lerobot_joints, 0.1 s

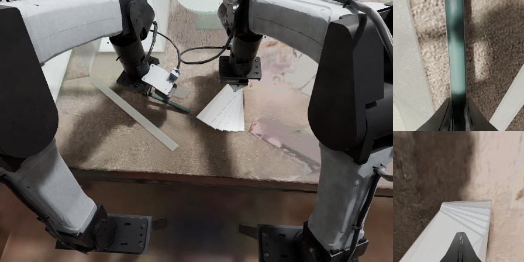R joints 22 126 100 -64 0 21, 393 -71 33, 1 0 -100, 1 -100 0, 0. L joints -9 113 83 -60 -1 100, 363 177 44, 1 3 -100, -94 33 0, 12. Camera 46 4 525, 39 5 -92, 6 -100 -3
{"right_j1.pos": 21.9, "right_j2.pos": 125.8, "right_j3.pos": 100.0, "right_j4.pos": -63.6, "right_j5.pos": 0.0, "right_j6.pos": 21.3, "right_grip.pos": 0, "left_j1.pos": -9.3, "left_j2.pos": 113.1, "left_j3.pos": 83.1, "left_j4.pos": -59.7, "left_j5.pos": -1.4, "left_j6.pos": 100.4, "left_grip.pos": 13}

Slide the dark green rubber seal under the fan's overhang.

{"right_j1.pos": 22.0, "right_j2.pos": 125.9, "right_j3.pos": 98.9, "right_j4.pos": -63.4, "right_j5.pos": 0.0, "right_j6.pos": 21.4, "right_grip.pos": 0, "left_j1.pos": -10.2, "left_j2.pos": 114.0, "left_j3.pos": 82.2, "left_j4.pos": -58.2, "left_j5.pos": -0.3, "left_j6.pos": 103.0, "left_grip.pos": 7}
